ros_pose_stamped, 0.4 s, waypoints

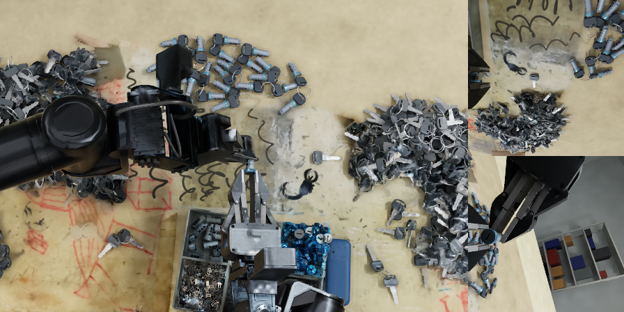R 363 4 165, 99 9 -8, 6 -96 -28, 16. L 405 11 187, 9 -61 -79, 14 -78 62, 12. Camera 154 14 1073, 26 1 -96, 5 -100 0
right_pose: {position: {x: 0.3628, y: 0.0043, z: 0.1649}, orientation: {x: -0.730, y: 0.072, z: -0.667, w: 0.127}}
right_gripper: {position: 0.0160}
left_pose: {position: {x: 0.4047, y: 0.0109, z: 0.1866}, orientation: {x: 0.942, y: 0.080, z: 0.020, w: 0.325}}
left_gripper: {position: 0.0118}

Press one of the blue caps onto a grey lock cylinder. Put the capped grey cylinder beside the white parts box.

right_pose: {position: {x: 0.3636, y: 0.0043, z: 0.1647}, orientation: {x: -0.730, y: 0.076, z: -0.668, w: 0.125}}
right_gripper: {position: 0.0279}
left_gripper: {position: 0.0000}
